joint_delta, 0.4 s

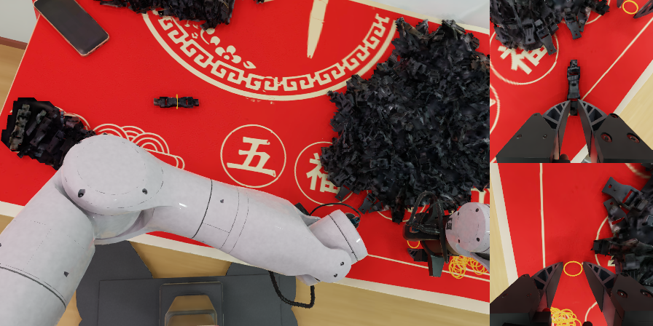R joints -39 12 -11 -106 5 12 40, 180 -482 13, 1 0 -100, 99 -16 1, 36. L joints 28 -108 20 -81 -123 37 60, 191 -252 21, 12 -23 -96, -88 -47 0, 21. Camera 139 -4 851, 25 -13 -96, -3 -99 12

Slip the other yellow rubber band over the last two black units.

R500500500501500497499482 L511504494500509507507515
